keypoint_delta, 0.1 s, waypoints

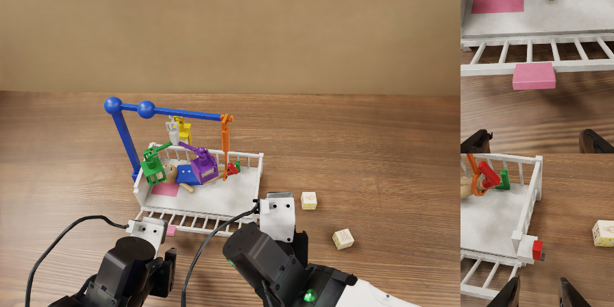R 53 570 268, -1 56 83, 100 -1 2, 25. L -161 628 242, 13 67 73, 98 2 -19, 52. Camera 703, -3 80 61, 100 4 0

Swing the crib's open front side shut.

R504501500493504498502504499 L502491504495491510503494503
